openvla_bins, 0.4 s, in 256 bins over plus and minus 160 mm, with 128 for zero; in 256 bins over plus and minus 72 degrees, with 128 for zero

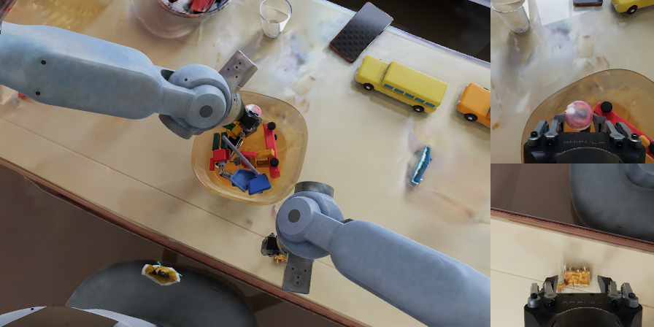R 83 196 829, -4 36 93, -98 -18 3, 60. L 11 -108 851, 28 -4 96, 71 68 -18, 42. Camera 869, 2 -27 -96

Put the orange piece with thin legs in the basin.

127 129 128 128 128 128 60 128 131 138 127 128 127 139
